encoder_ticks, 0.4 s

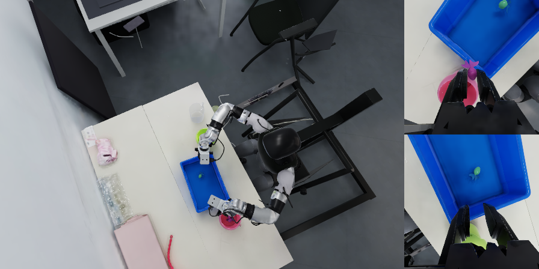R joints -81 -63 76 -1 47 45 34, 311 -128 110, 19 33 -92, 95 -32 8, 30. L joints -85 58 -63 8 -62 76 -27, 317 138 137, 16 -21 -96, -74 -67 2, 16. Camera 412 123 1427, -11 -28 -95, -94 35 0
1122,1329,2916,2041,2587,2562,2439,30,1085,2705,1328,2139,1346,2914,1738,16

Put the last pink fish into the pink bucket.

1279,1529,2667,2152,2794,2713,2067,30,1082,2832,1185,2128,1459,2851,1582,9
